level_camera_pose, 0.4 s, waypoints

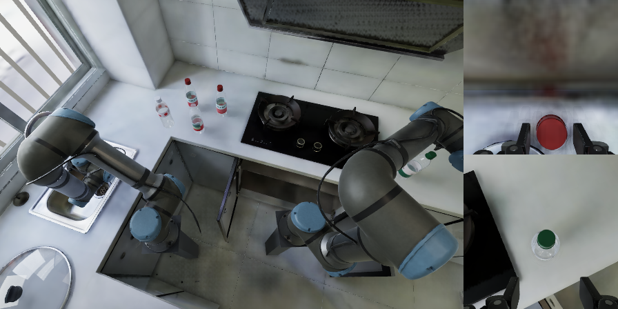R 795 752 416, 25 93 27, 73 0 -68, 60. L -824 1182 519, -35 93 11, 31 0 95, 44. Camera 1075, -2 87 49, 100 2 0
R699688354525593527573500432060 L294796380465593511531500595044

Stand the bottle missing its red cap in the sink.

L307762376465593511531500595060
